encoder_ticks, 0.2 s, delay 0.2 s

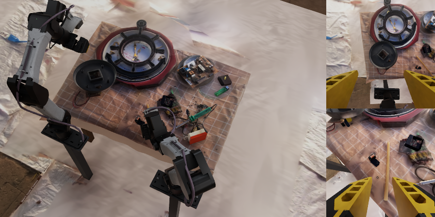R joints 51 60 18 -2 4 8, 184 -65 75, 50 52 -69, 69 -73 -5, 40. L joints 14 76 98 -84 6 11, 270 330 325, 48 1 -88, 3 -100 0, 93. Camera -401 -417 1281, 48 24 -84, 45 -90 0
2631,2730,2253,2024,2095,2135,40,2207,2918,3168,1090,2119,2177,93

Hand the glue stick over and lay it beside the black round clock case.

2643,2850,2172,2211,2161,2176,40,2207,2918,3168,1090,2119,2177,94
